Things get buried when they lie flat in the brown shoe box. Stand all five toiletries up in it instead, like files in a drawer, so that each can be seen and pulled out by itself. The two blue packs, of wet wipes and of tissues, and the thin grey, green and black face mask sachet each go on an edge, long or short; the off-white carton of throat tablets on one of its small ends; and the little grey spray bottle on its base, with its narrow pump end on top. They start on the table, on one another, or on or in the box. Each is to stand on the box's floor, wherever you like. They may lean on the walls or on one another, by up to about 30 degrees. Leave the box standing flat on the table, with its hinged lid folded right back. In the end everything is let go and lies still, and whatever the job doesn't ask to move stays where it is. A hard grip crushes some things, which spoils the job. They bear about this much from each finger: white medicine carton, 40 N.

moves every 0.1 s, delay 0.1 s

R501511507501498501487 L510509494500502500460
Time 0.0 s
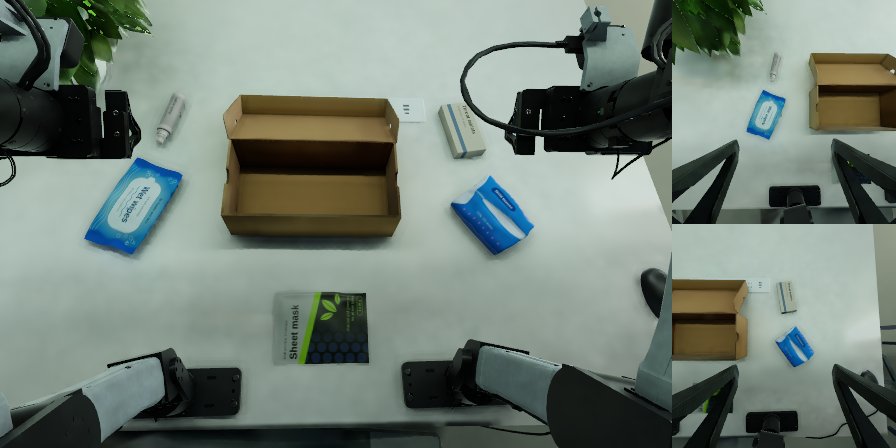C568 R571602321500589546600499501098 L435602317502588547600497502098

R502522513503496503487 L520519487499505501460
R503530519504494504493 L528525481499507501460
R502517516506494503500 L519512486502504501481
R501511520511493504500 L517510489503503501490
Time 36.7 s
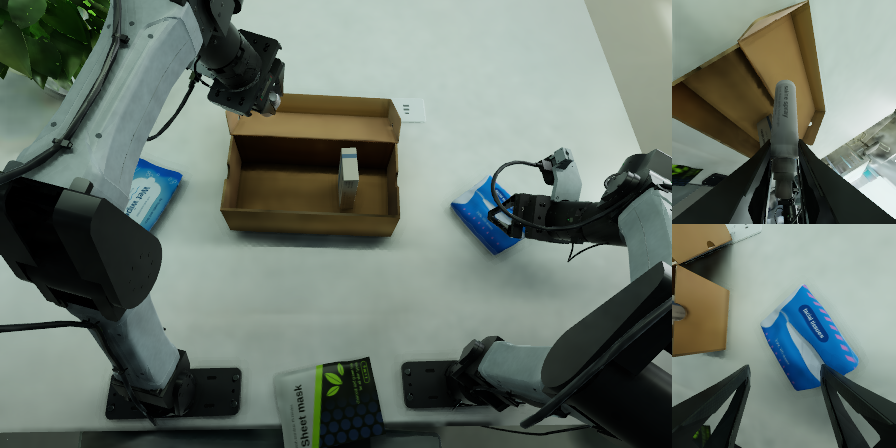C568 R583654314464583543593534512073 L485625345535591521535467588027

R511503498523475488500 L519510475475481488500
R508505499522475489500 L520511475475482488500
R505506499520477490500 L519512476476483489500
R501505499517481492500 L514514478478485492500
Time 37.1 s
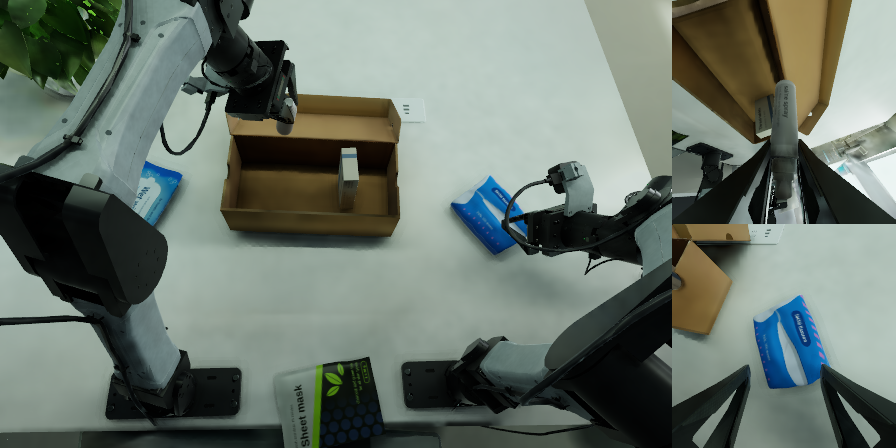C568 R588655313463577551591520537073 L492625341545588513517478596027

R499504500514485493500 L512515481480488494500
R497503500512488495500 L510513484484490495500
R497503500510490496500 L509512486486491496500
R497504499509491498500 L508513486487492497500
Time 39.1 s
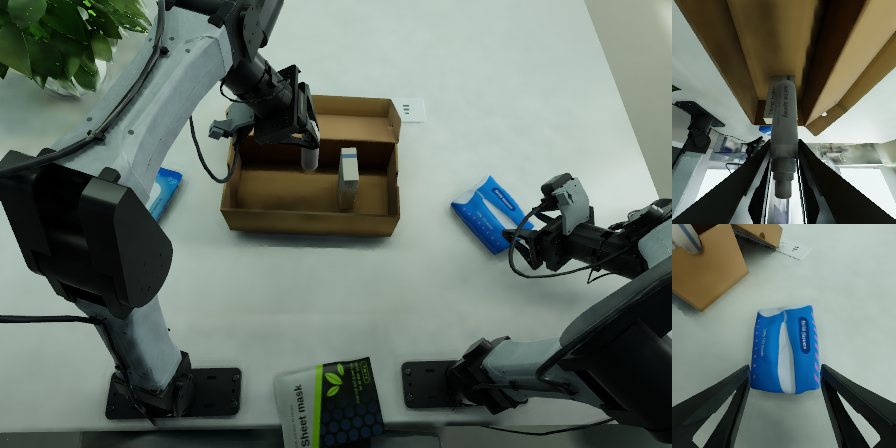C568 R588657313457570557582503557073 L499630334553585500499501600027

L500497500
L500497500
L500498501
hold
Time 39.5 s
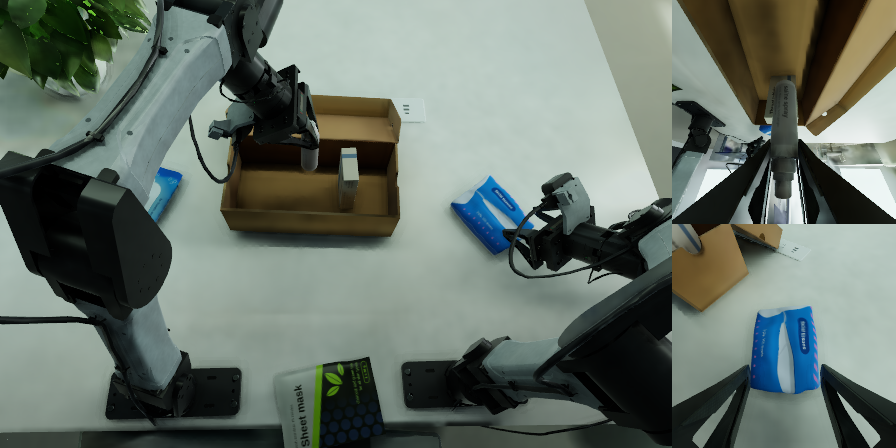C568 R588656313457570558582502557073 L499630334553585500499500600027

hold
hold
hold
R499507501500500500524 L500514501
R498513502499501500524 L500527501
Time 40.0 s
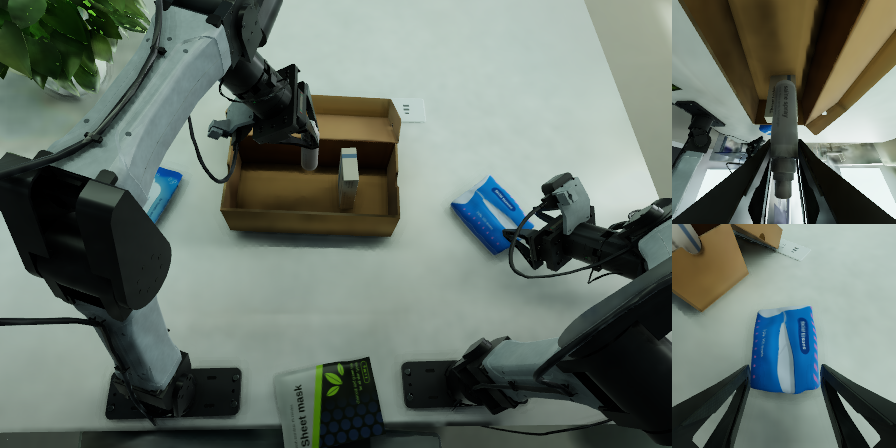C568 R588657313457570558582502557084 L499630334553585500499500600027

R498516502499501500513 L499539501
R500516503 L500542504
R502515504 L502538507504501499500
R501515503 L503531509506501498500
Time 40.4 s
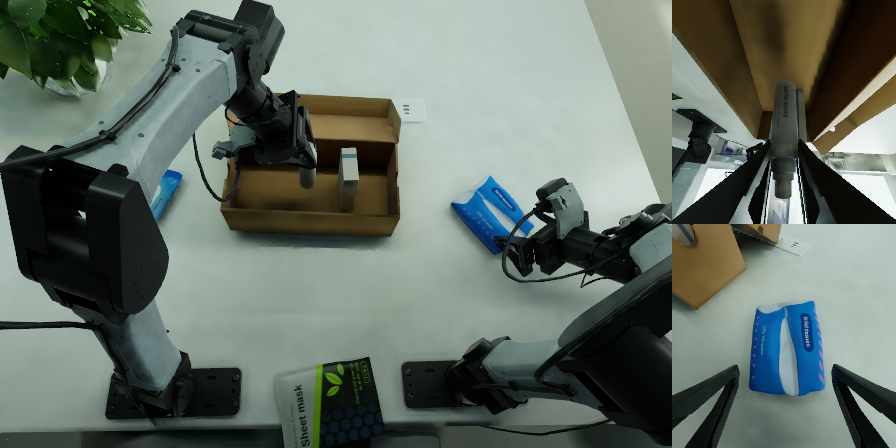C568 R587660313459570559583502556097 L498644332552585497499505600027

R500515503 L503524510506501498500
R500515502 L502520509505501498500
R500514502 L502516508505501499500
R500513502 L502516505503501499500
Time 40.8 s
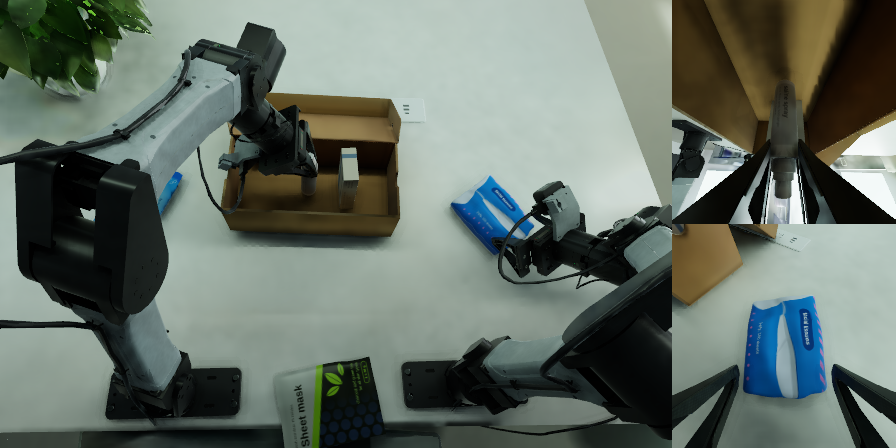C568 R588663313459570559583501556097 L499650333553585500499501600027

R499512501 L502515504
R499510501 L501512503
R498511501 L501513503
R499512501 L501514502
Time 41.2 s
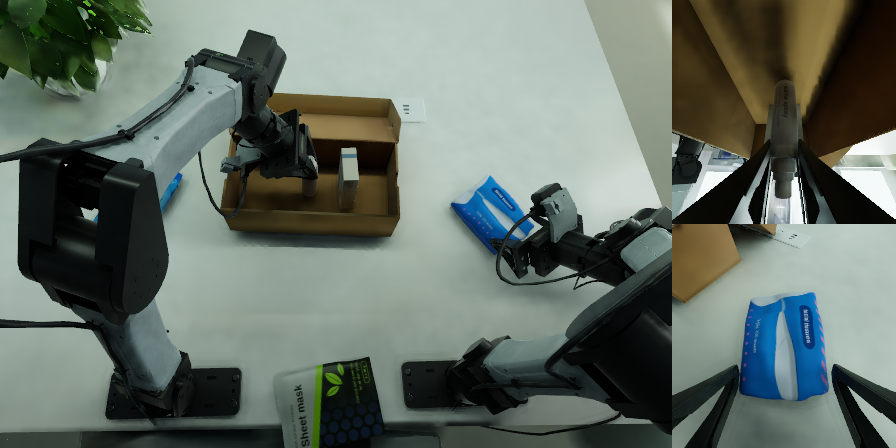C568 R588664313459569559583501556097 L499652333553585501499500600027

R498514501 L500516501
R498514501 L500517501
R498511501 L500515501
R499508501 L501512501
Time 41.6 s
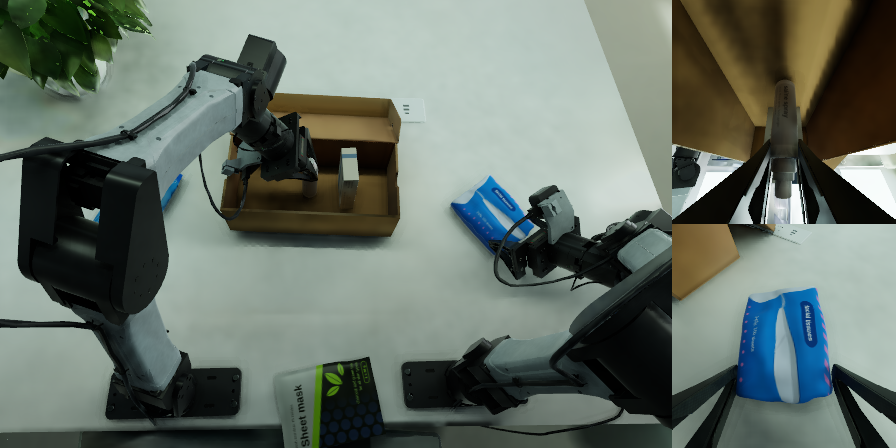C568 R588666313459569559583501556097 L499654333554584501499499600027

R499507501 L501511501
R498507501 L500511500
R498507501 L500511500
R499506500 L500511500
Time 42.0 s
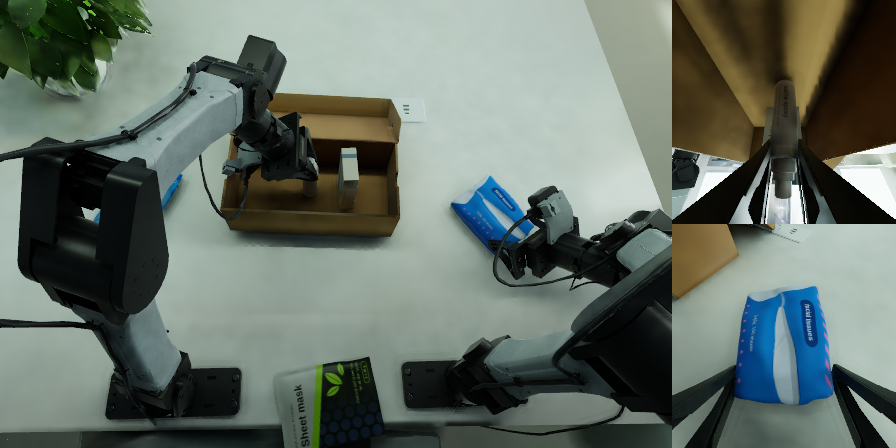C568 R588667314459570559583502556097 L499654334554584502499499600027

R499503500 L500511499
L500510499
L500507499
L499505499
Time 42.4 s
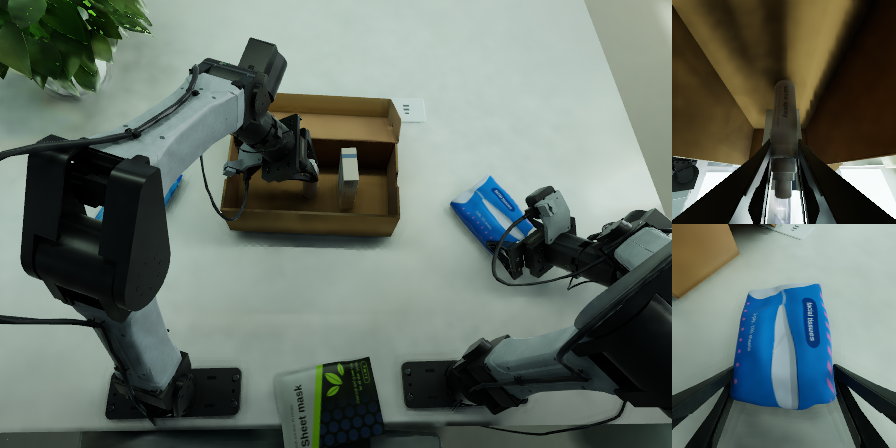C568 R587668314458570558583503556097 L499655334554584501499499600027

L499505499
L499505499
L500505499
R501500500500500499495 L500505499499500501524
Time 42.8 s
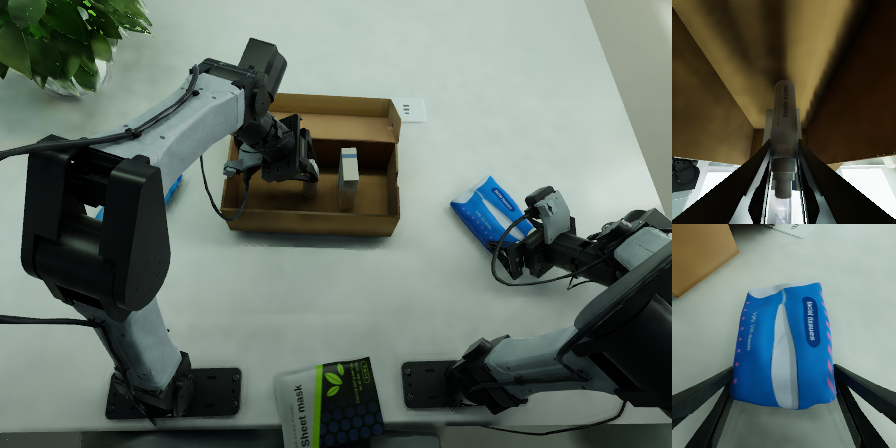C568 R587668314458570558583503556097 L499655334554584501499499600027

R501500500500500499495 L499505499499500501524
R501500500501500500490 L499503499500500501515
R501500500501500500490 L499495501
R500500500501500500490 L500492502
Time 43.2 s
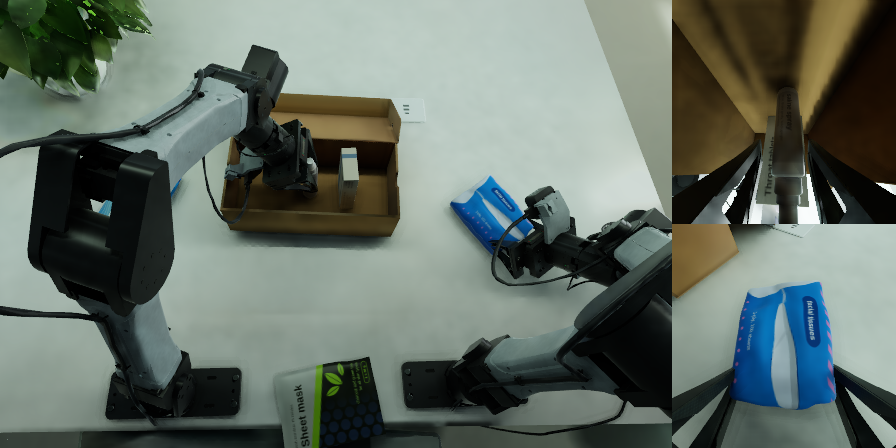C568 R587668313458570558583503556088 L499659333553585499500501600050

R500500500501500500490 L500492502
R500499500501500500490 L500492502
R500499500501500500495 L500492502
R500499500501500500495 L499492502
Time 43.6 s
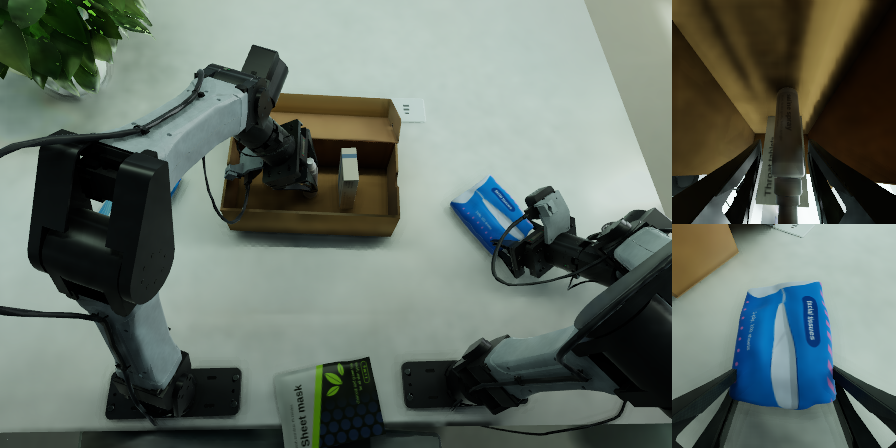C568 R587668314458570558583503556087 L499659333553585499500501600050

R499500500500500500495 L500493502
R499500500500500500505 L500495502
R499489500 L496488501
R500478500 L492480501
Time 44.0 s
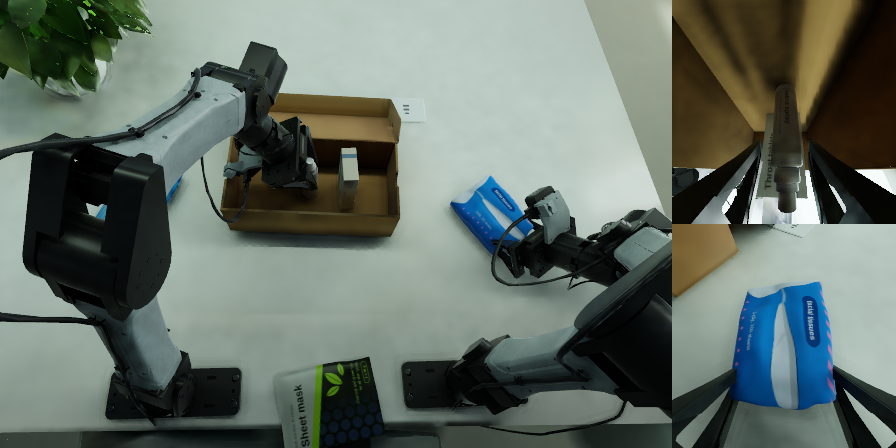C568 R587668314459570558583503556087 L499657333553585501500499600050

R497465501495506504500 L489471501
R495454504492511508500 L486467501
R491454506488516511500 L481469498502498501500
R485459505485518514500 L478473494503498501500
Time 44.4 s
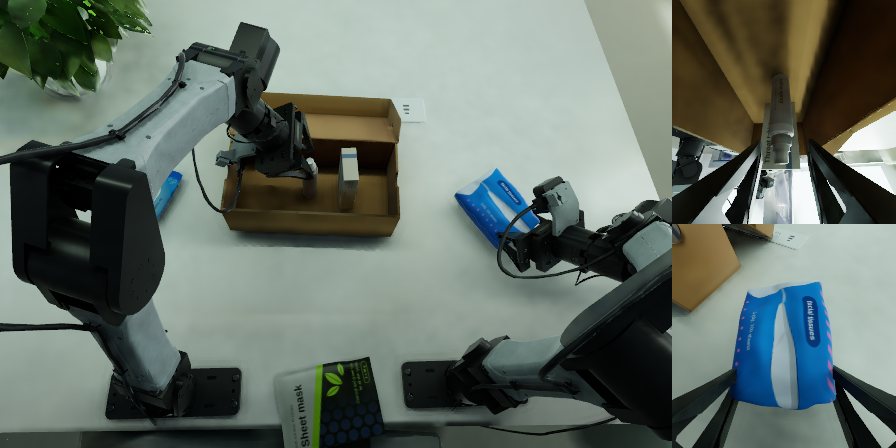C568 R587658315460571558586508551087 L496647335554584504499496600050

R482470502483518515500 L469482488507497503500
R484475502483518514500 L460490486511496504500
R487478502485517511500 L457500484512496504500
R489478503487517509500 L457504488514496504500
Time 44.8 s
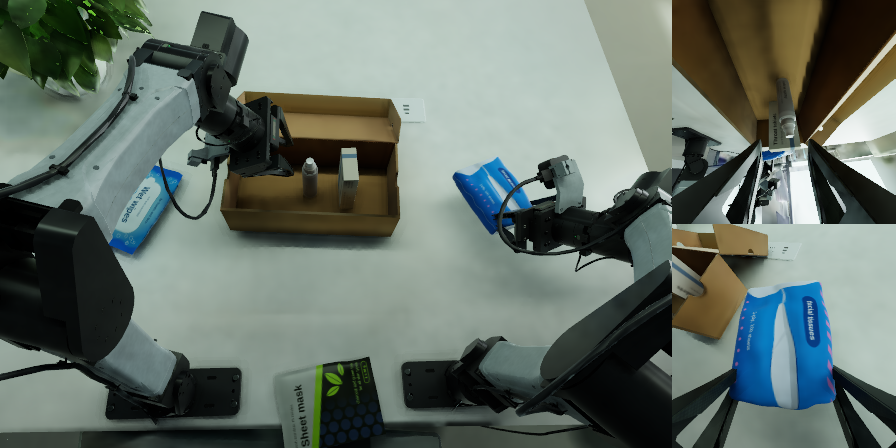C568 R580651316458574552590526535087 L485641329551585514495487599050

R490477504488516508500 L459506493516497504500
R490476505489516508500 L458508493517498505500
R495481505493512505500 L471506498512500504500
R494481504493512505500 L471506499513500504500
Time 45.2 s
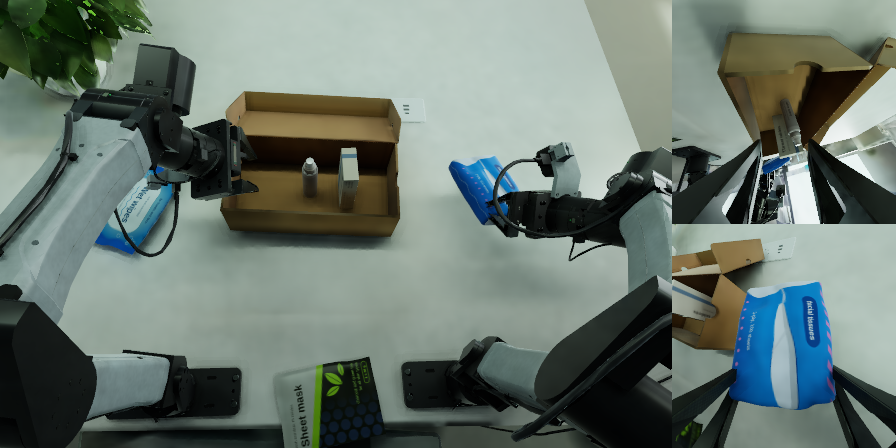C568 R576647317458577548591537520087 L472641324546584528491473596050

R493481505492513505500 L468509498514501504500
R491477507491513505500 L459513491515500504500
R495479506495511503500 L471508495512501503500
R495479505494511503500 L473506497514502503500
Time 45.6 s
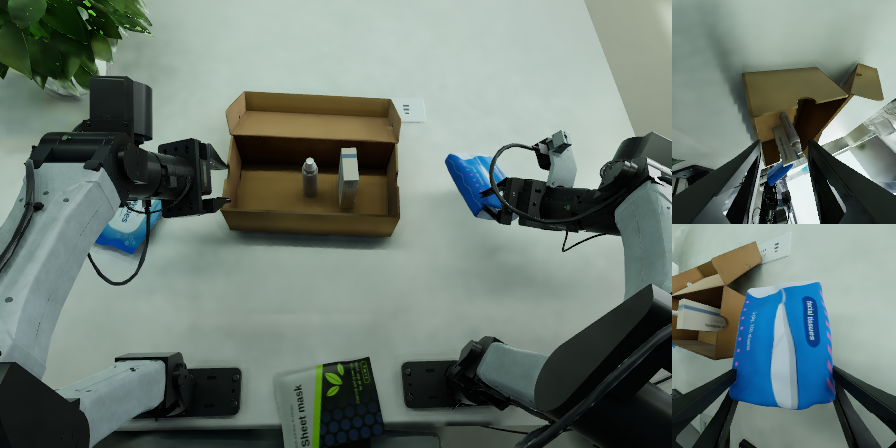C568 R573644319457578545589545507087 L461643320541582539490461592050

R493480505493512504500 L472508496515503503500
R490477507492513505500 L463512490516502503500
R494480506495510503500 L475508494513503502500
R495481505494511503500 L477507496514505503500
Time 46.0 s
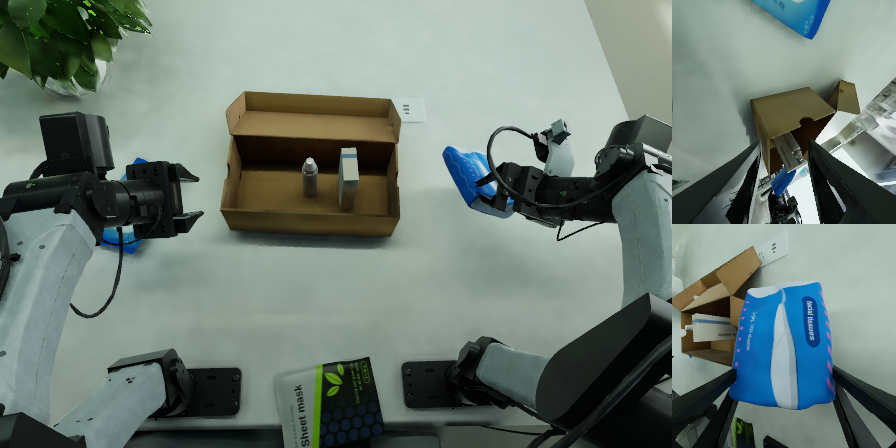C568 R569641320456580542586550495087 L450646316537578550489450586050

R494480505493512504500 L475508496515506503500
R491477507493513505500 L465512491517504503500
R494481506495510503500 L476508494514505503500
R494482506494511504500 L479508495515507503500
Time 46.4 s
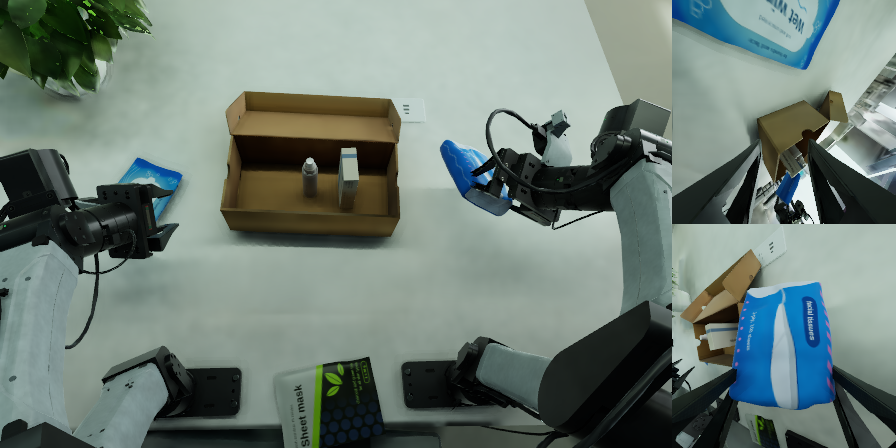C568 R566638321456581539582554483087 L440649312533574559490441580050

R494482506493512505500 L476508495517507504500
R491480507492513506500 L467513490519505504500
R495484506494510504500 L478509494515505503500
R494486506492510504500 L481508495516507504500
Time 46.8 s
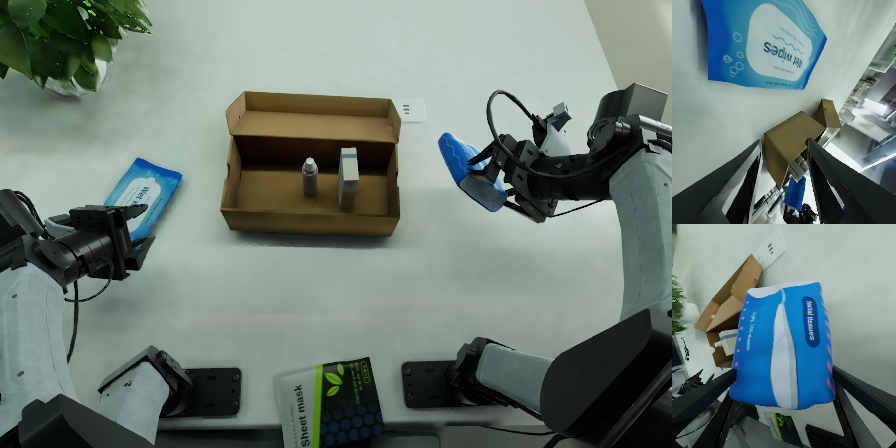C568 R563634321454581537577557471087 L430652307530567568491431572050

R494486506491511505500 L477510495518508505500
R491484507490512506500 L468516490520505505500
R495486506493509504500 L479512494516505504500
R494486505493510504500 L482511495518507506500
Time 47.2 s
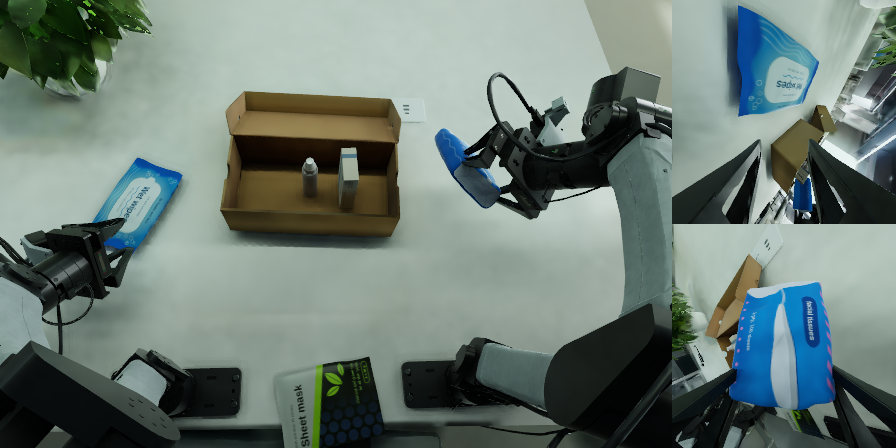C568 R560631323452581534570558459087 L421657303528560575494423564050

R492485506492511505500 L478510495520506508500
R490484506491511506500 L471516491521503507500
R488481508488513508500 L472521492523502509500
R486480508486516510500 L474522495526502512500
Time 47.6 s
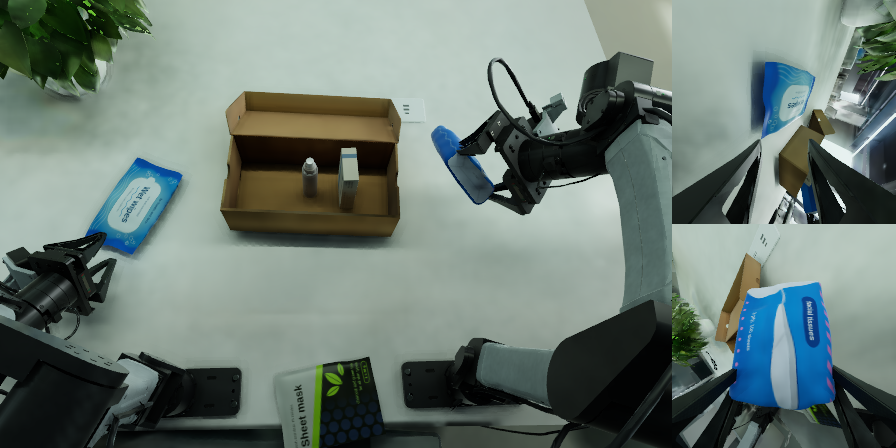C568 R557628324451581530562557447087 L413662300525551583498415553050

R483478508484517512500 L484514499522502511500
R481478506483517513500 L491503502517503509500
R480478505482517514500 L497494505512503507500
R479479505481517515500 L499494504509502504500
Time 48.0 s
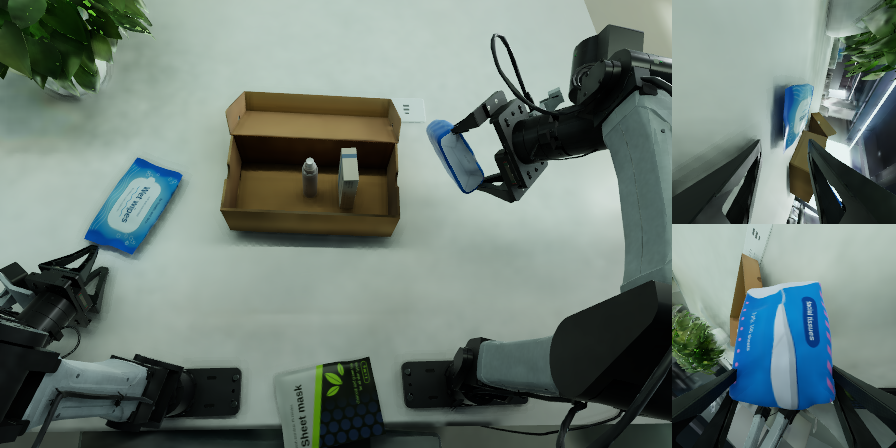C568 R552624327446581525547553429087 L409667299522542588506409541050

R478480505480517515500 L500496503507501501500
R478481505480517515500 L501497502506501500500
R478482504480516514500 L502499501504500498500
R478483504479515514500 L502500500
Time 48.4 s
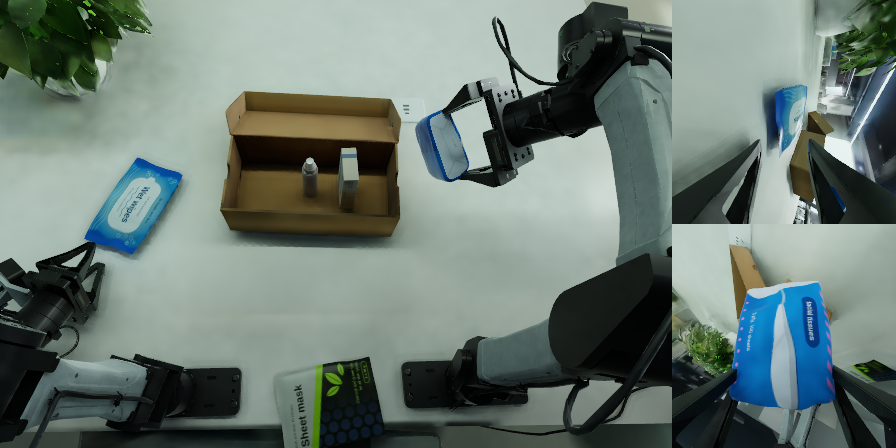C568 R546620328439577518529543414087 L408666300522538590509407537050

R477485504479515514500
R477487504478514514500 L502501499
R476492504477514513500 L501501499
R477493504478513512500
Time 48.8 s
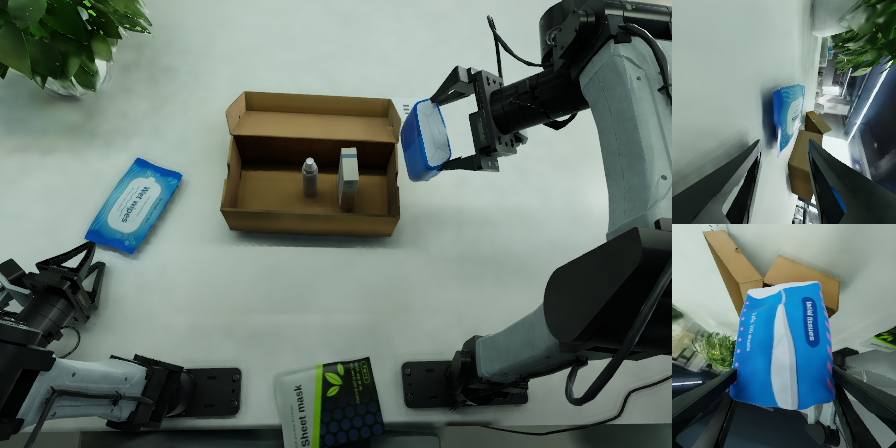C568 R540618330432573511513526404087 L408665300522536591508407535050

R482495503483510510500
R485496502487508508500
R488497502490507506500
R489499503492505505500
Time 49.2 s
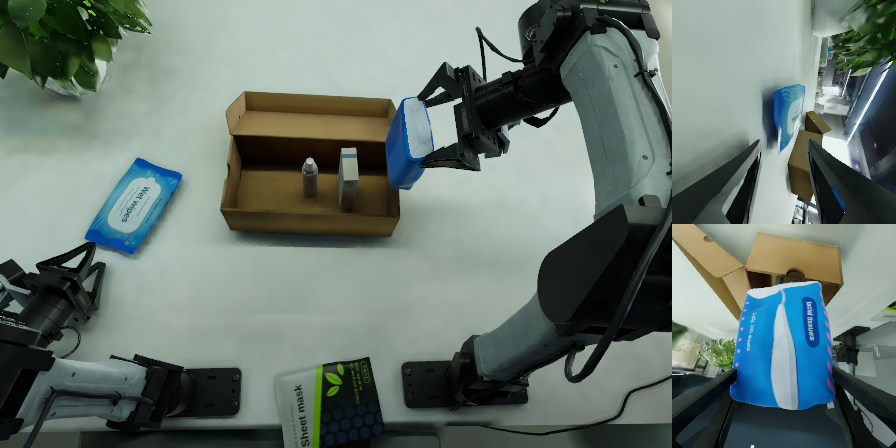C568 R535619331428569506503511401087 L408665300522536591508407535050

R489501503492504504500
R490504504493504504500
R491505504493504504500
R491505504493503504500
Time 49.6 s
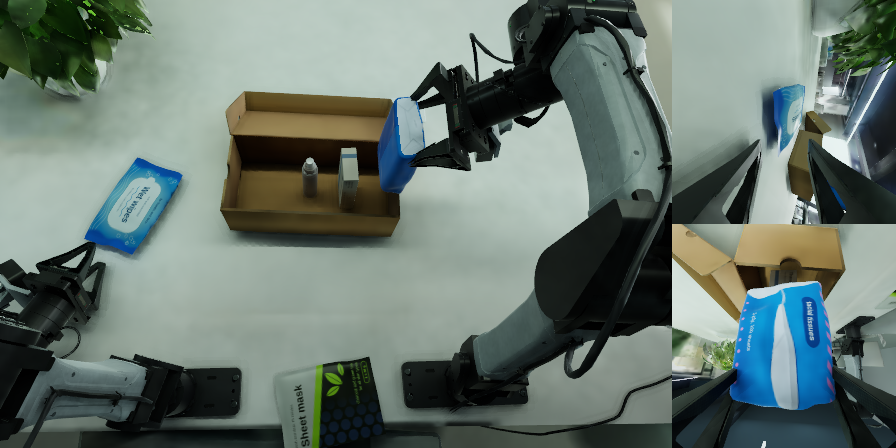C568 R533620331426567504499505400087 L408665300522536591508407535050

R493503503495502503500
R495502502496501502500
R496500501
R497499500
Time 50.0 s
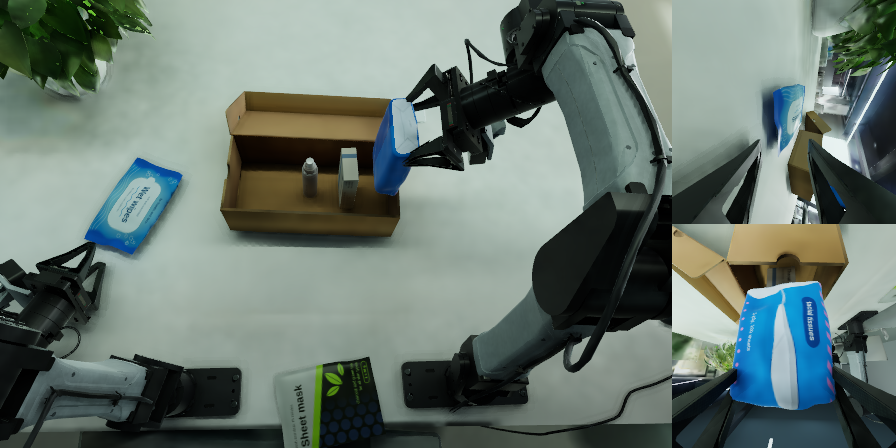C568 R532621332425566503497501400087 L408665300522536591508407535050

R497499500
R497499500
R498499500
hold
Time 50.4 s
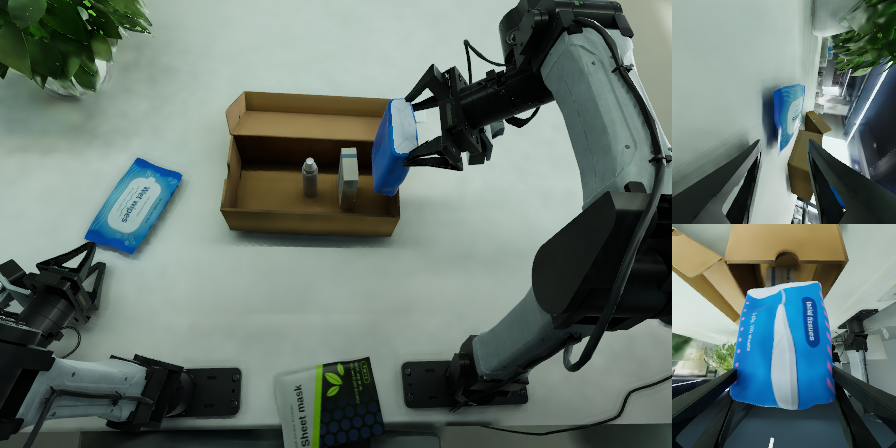C568 R531621332425566502497500400087 L408665300522536591508407535050

hold
hold
hold
hold
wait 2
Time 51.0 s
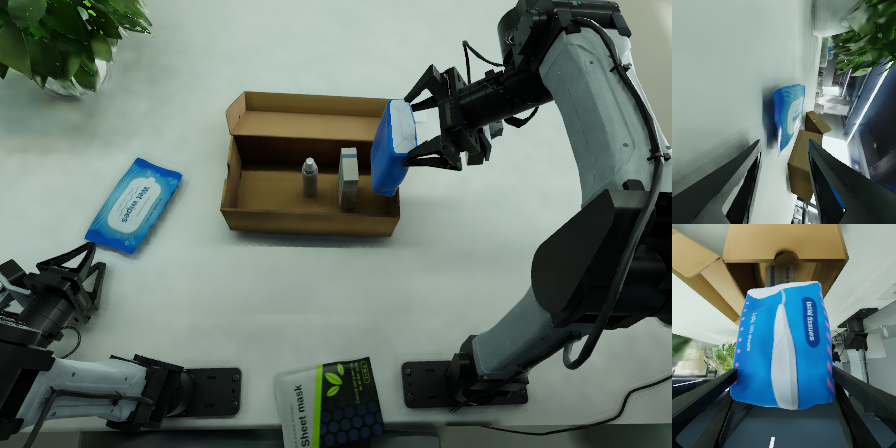C568 R531621332425566502497500400087 L408666300522536590508407536050

hold
hold
hold
R500513501500500501500 L502505507500500501495
R500526501 L504510514500500501495
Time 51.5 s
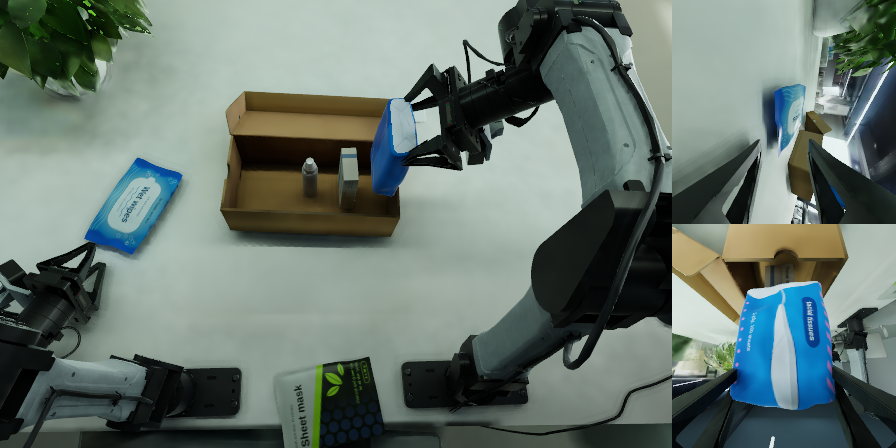C568 R531621332425566502497500400087 L408666300522537590507407536048

R500539501500501502500 L506513520500500501490
R500544502 L505513523500500502491
R501539506504501501500 L499508524501499503494
R501532508505501501500 L496503523501498504500
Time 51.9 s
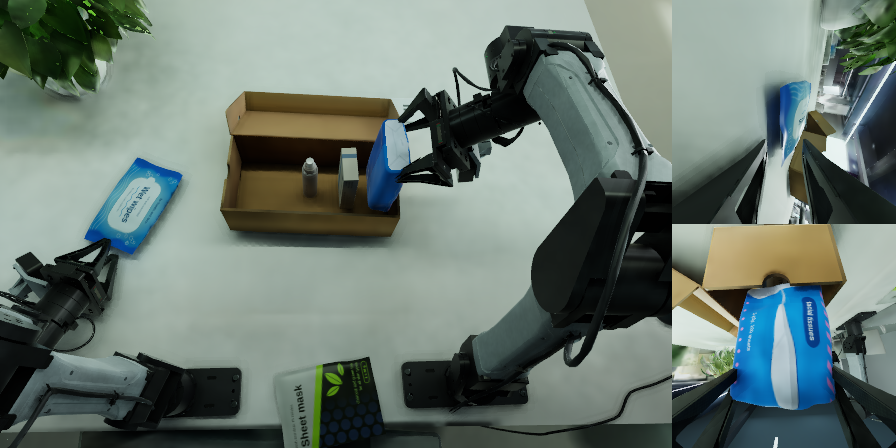C568 R530634330424565499497495400087 L412669306524536590506407536037

R502526508505501501500 L497503520500497503500
R501524506504501501500 L499503518500497502500
R501522505 L499504516500497502500
R501520503 L499504514499498502500
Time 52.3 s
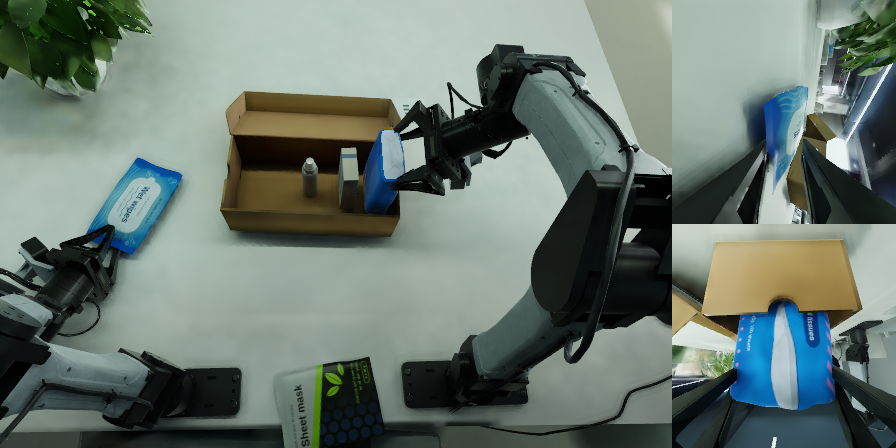C568 R530640331423564501497498400087 L412669312524535590507407535037

R502517503 L500504512499498502500
R501513502 L500504508499498502500
R501513501 L500504505499498502500
R501514500 L500504502
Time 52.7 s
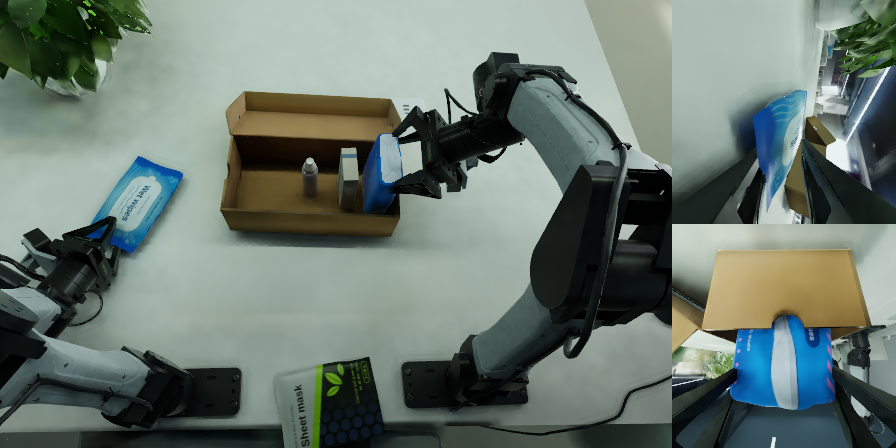C568 R530643332423564502497499400087 L411669314523535591507407535037

R501516500 L500504501
R501515500 L501504500
R501511500 L501504500
R501508500 L501504500
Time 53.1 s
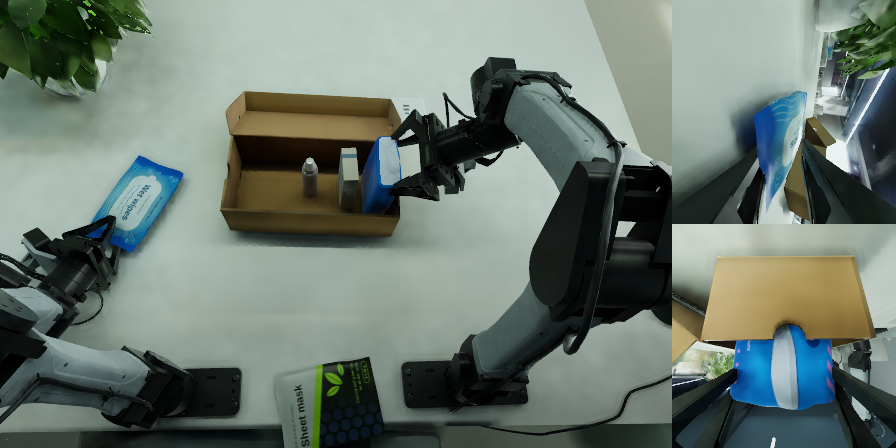C568 R530645332423564502497499400087 L411669315522536591507407535037

R501507499 L501504500
R501507498 L501504499
R501507498 L501503499
R501505498 L501503499
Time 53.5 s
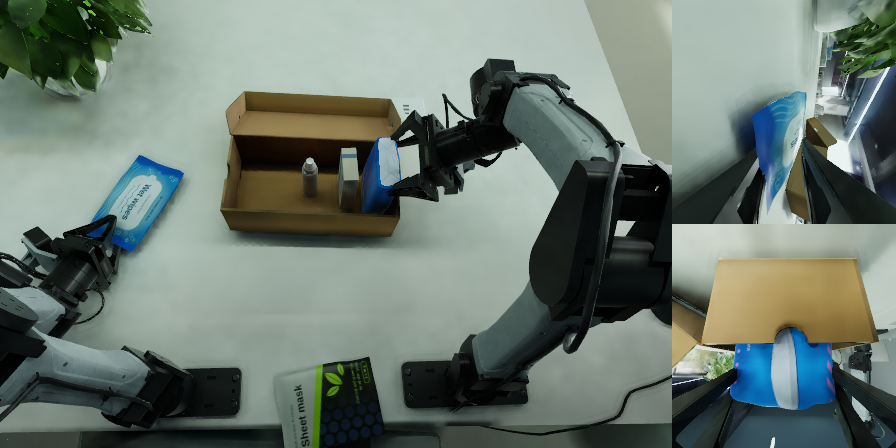C568 R530646332423564502497499400087 L411669315522535591509406534037

R501502500 L501503499
L501503499
L501503499
L501503499
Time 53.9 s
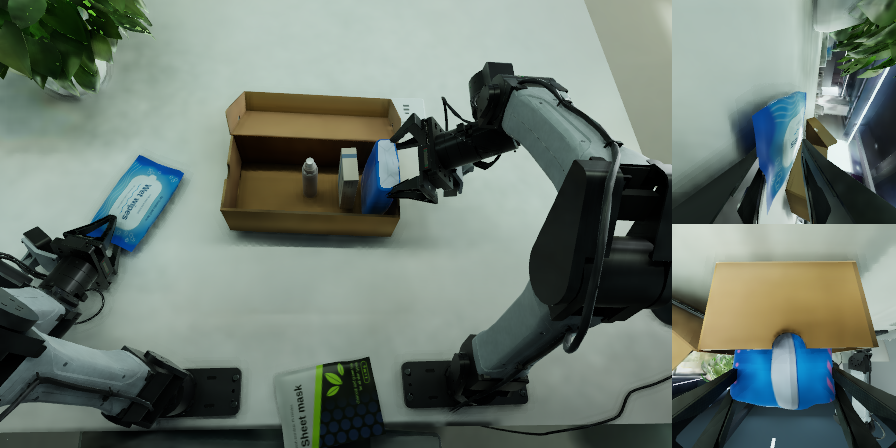C568 R530647332423564502496499400087 L411669315522535591509406534037

L501503499
R501500500499500501514 L501502498498500499464
R501500500499500501511 L501501497498500499464
R501500500499500501507 L501497497500501499484
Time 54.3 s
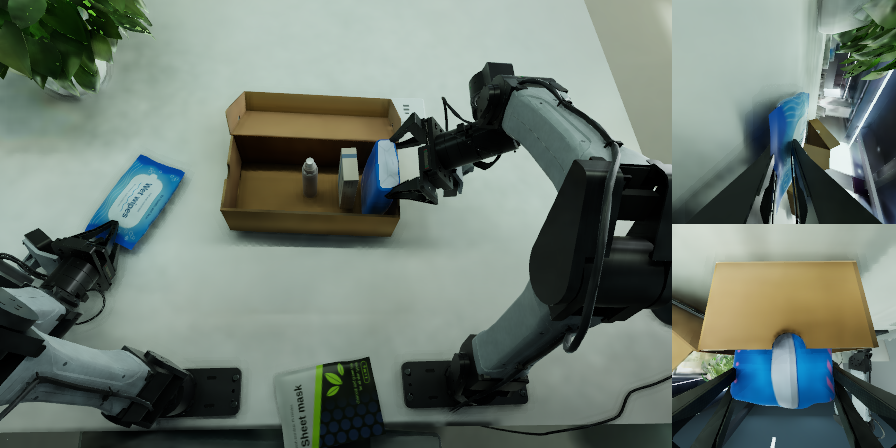C568 R530647332422563502496499400097 L411671315521537590508407536008

L501496497500501499493
R509494498 L502496497500501499494
R518488498 L502496498500501499494
R526483499 L501496498
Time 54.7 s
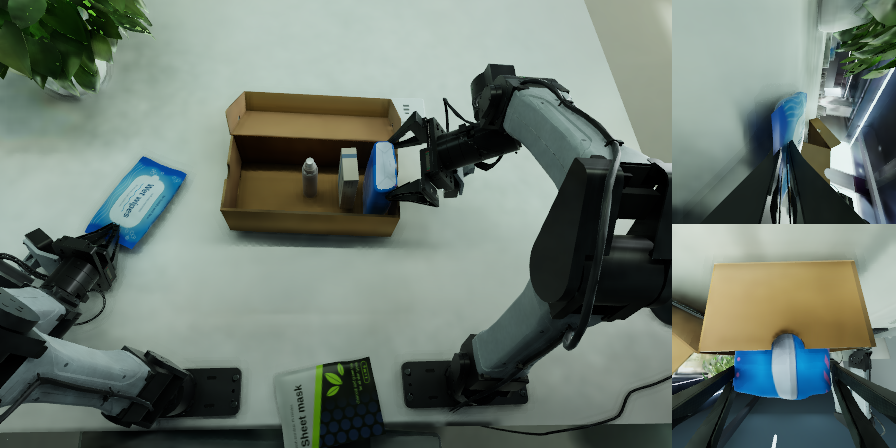C568 R532646332422562502495497400097 L411670314521538590509407537008

R528479498 L501496498
R521474483 L501486499
R515469468499497499500 L500476499
R504475455499497499500 L500467501501503503494
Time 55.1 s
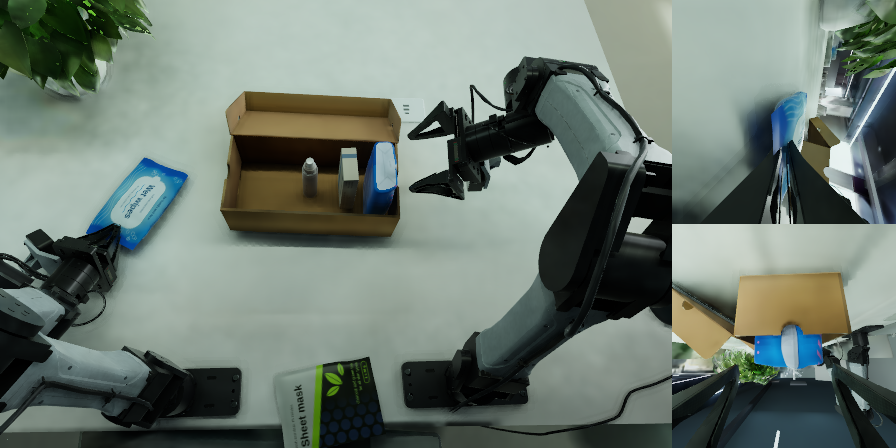C568 R541641331421561503493497400097 L413670313522540589506408540008

R496478448501497498500 L499460504502506507494
R491487444501497498500 L498456507503509511494
R493494459500497498500 L499463507504509509494
R493500463500498498500 L504463507503510510494
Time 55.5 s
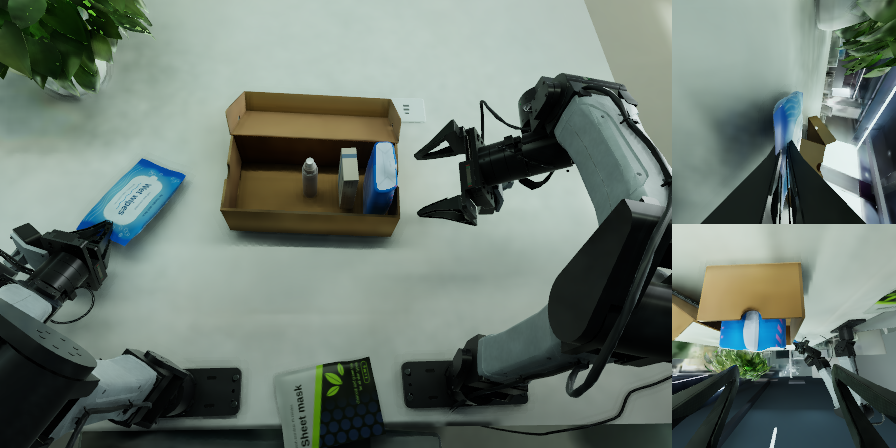C568 R539635316421561503495498400097 L412661313521545587512411544007

R492504462501498497500 L508462507502512511494
R490506455501499497500 L509454509503514514494
R493501467504499497500 L504457510506511513494
R493503470504498497500 L506458510505511513494
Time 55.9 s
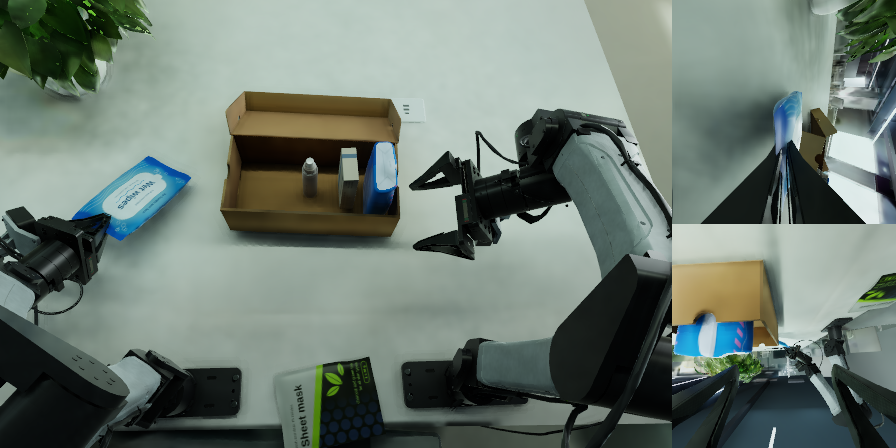C568 R537636304421561502495496400097 L414654313525552582524415547007

R491507467502497497500 L510460509504512512494
R489511459501497497500 L511454511504514514494
R492507469502497497500 L505457512506511513494
R492506470501490495500 L508454512505512515494
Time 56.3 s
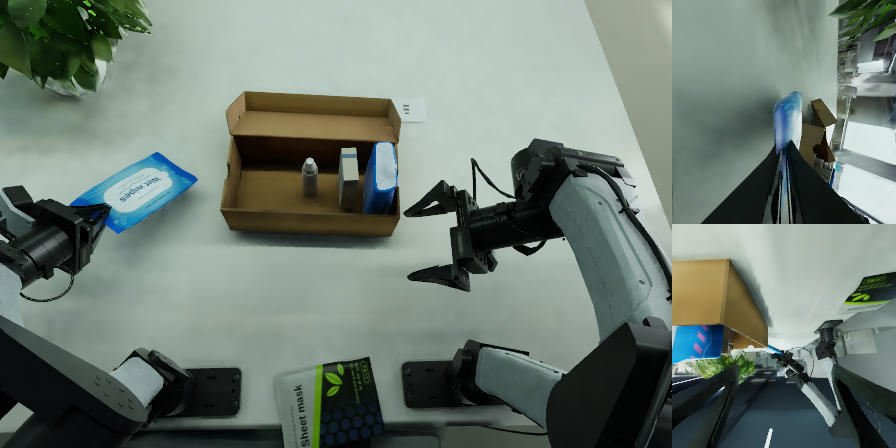C568 R534639293421561501496497400097 L418647314529558576536420548007

R491508467498483494500 L513451511503514516494
R492509469496484494500 L511454512505512514494
R494510465495481494500 L513450513505514516494
R495510464496478493500 L516451511503515517494
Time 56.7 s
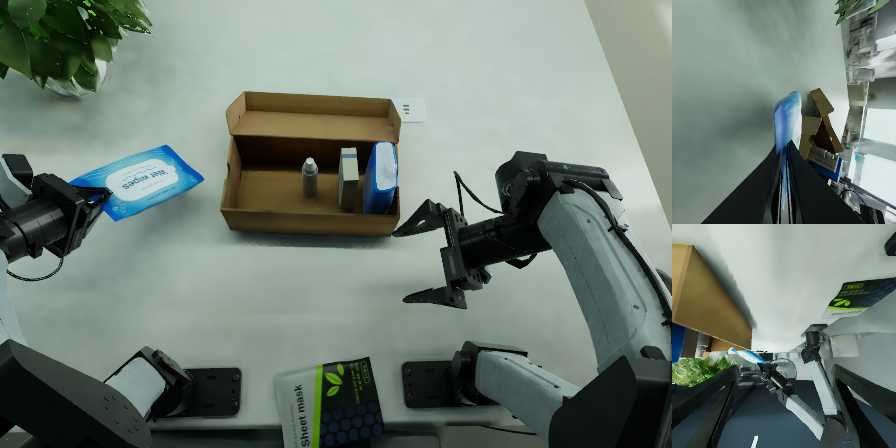C568 R531640287423563490510496401097 L422639316530566569550427547007

R497509470497482494500 L512458511504512514494
R498510469497480493500 L514456512505513515494
R498510467497478493500 L517458511503514516494
R496511463497473492500 L520453513502516520494
